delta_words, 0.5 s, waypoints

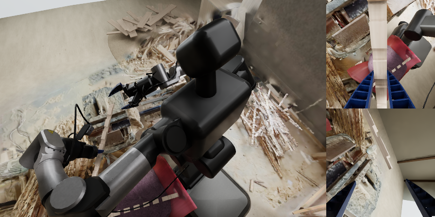R -255 736 500, -87 44 -23, -49 -85 22, 102. L -311 775 233, 35 91 24, 93 -29 -24, 25. Camera 1017, 0 85 52, 100 0 0

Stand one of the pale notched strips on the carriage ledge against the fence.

R right 3 up 16 near 121 tipaway 20 ccw 18 tipleft 9 L right 0 close 25
